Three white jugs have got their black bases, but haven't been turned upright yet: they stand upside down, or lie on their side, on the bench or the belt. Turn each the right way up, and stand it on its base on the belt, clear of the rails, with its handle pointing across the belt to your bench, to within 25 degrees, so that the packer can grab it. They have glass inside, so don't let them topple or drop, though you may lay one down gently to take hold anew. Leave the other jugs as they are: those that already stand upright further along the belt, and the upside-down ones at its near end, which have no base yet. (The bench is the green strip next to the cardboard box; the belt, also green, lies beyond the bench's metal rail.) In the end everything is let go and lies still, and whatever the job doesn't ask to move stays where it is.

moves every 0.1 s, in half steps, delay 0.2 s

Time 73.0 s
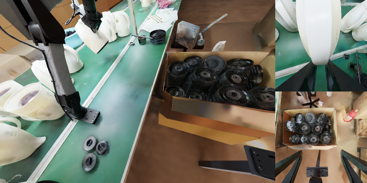C552 R632532307514587547595502469098 L422554418459581542554485583024

L420470522510484548490
L422470521509484546490
L424468520508484544490
L426468519508484544490
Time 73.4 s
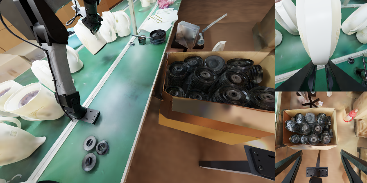C552 R632532307514587547595502469098 L419556419454580539554490583024

L425468517508484544490
L425466517511484545490
L427460517513486545490
L429454513512486543490
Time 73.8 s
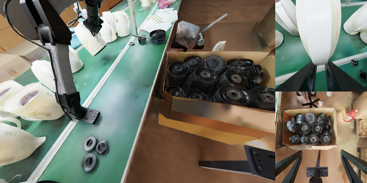C552 R632532307514587547595502469098 L418559421452580536554494584024

L431454512514486542490
L434454513513486540490
L433454512513486540490
L433454512513486540490
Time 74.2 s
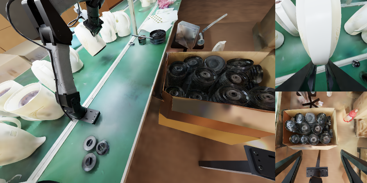C552 R632532307514587547595502469098 L418559421451579536554495584024

L433454512513486540490
L433454512513486540490
L438472512516486547490
L442490512517484554490
L448514501516484563490
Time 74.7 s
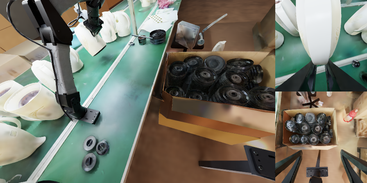C552 R632532307514587547595502469098 L418560422451579537554494584024

L454520489516484567490
L469520483519486564490
L478506479524488559490
L475496483527490556490
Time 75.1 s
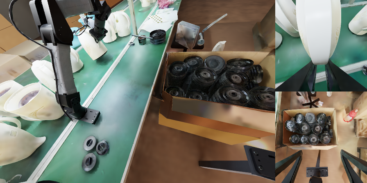C552 R632532307514587547595502469098 L418575421441573535553501585024

L479500481525490552490
L483508477522492545490
L486510478517492539490
L486514478513494536490
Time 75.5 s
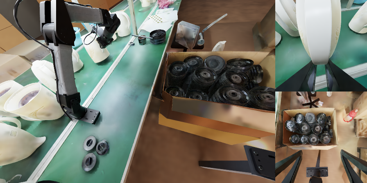C552 R632532307514587547595502469098 L421581420432561541553501585024

L487518480511494530490
L488522481508494529490
L488524483506496528490
L488528483505496526490
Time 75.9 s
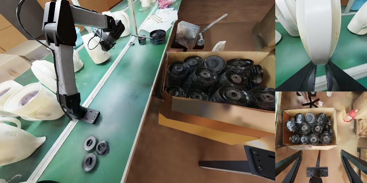C552 R632532307514587547595502469098 L423584418429555544552499585024

L489530485503498527490
L489532485500498526490
L489534485500498524490
L489538485500498524490
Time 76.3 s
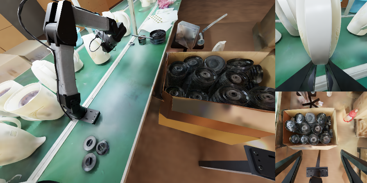C552 R632532307514587547595502469098 L424585417428552545552498585024

L491538484499498522490
L487536486498498520490
L486532489499496518490
L486532489496496517490
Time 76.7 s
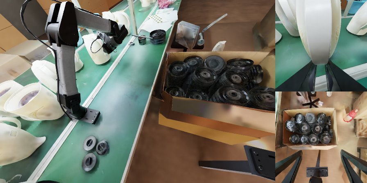C552 R632532307514587547595502469098 L424586417426550546553499585024

L486530489498496516490
L484530489498496516490
L484530489496496517490
L484530489496498517490
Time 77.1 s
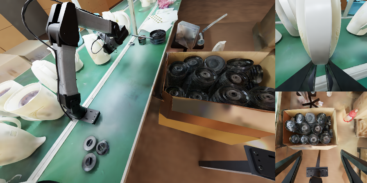C552 R632532307514587547595502469098 L424586417426549546552499585024

L484530489496498517490
L484530489496498515490
L484530489496498515490
L484530489496498515490
L484528489496498517490
L484530489496498515490
L484526489496496515490
L483526490495496513490
L483524490495496513490
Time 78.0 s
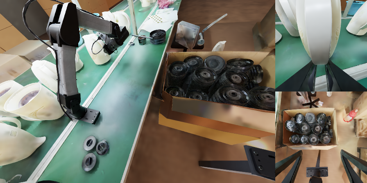C552 R632532307514587547595502469098 L425587416426548547553499585024

L483522492496496511490
L485522491496496511490
L485522491496496511490
L483522492496496511490
L483522492498496510490
L483522492498496510490
L483522490496496511490
L484522489496496511490
L484522489496496511490
L491512495498498505540
L500500500500500500540
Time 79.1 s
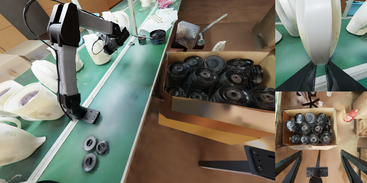C552 R632532307514587547595502469098 L425587416425547547553499585024

L496496500501500502540
L494492501501500508536
L509472490504498509526
L525454478505498511508
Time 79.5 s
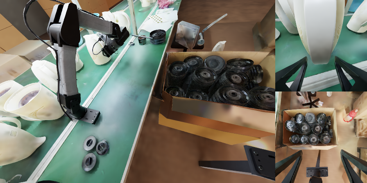C552 R632532307514587547595502469098 L426589416428552546553498585090

L551430471508498509500
L566418471514498507500
L565408474518498505500
L559408474518496505500
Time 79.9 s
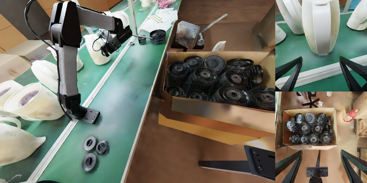C552 R632532307514587547595502469098 L433580409427553544554504584098

L533440490518496505500
L514472507518496505500
L496496511511496510500
L491500510507498512500
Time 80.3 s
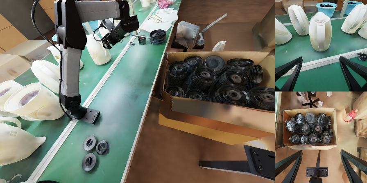C552 R632532307514587547595502469098 L442568405428553546553498585098

L492498512506500513500
L490496513506502513500
L490496513504502514500
L490496511504502514500
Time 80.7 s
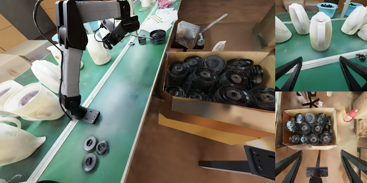C552 R632532307514587547595502469098 L442569405428552545552497586098

L490496511504502514500
L490496511505502515500
L489496509505502515500
L490496511505502515500
L489496509505502515500
L489494509505502515500
L489496509505502515500
L490496511505502515500
L490496511505502515500
L489496509505502515500
L490496511505502515500
L490494511505502515500
L490496511505502515500
L490496511504502514500
L490496511505502515500
L490496511505502515500
L490496511505502515500
L490496511505502515500
L490496511505502515500
L490496511505502515500
L490496511505502515500
L490494511504502514500
L491494510505502511500
L494492507504502509500
L495492504501502508500
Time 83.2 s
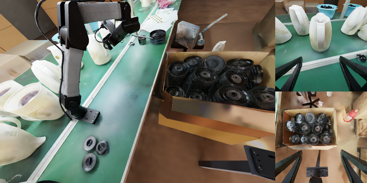C552 R632532307514587547595502469098 L442569406427550546552498585098

L495494504501502508500
L495494504502500506500
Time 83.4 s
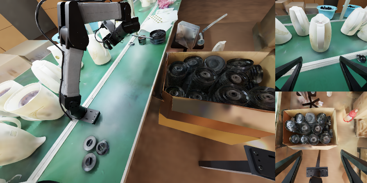C552 R632532307514587547595502469098 L442569406427550546552498585098

done
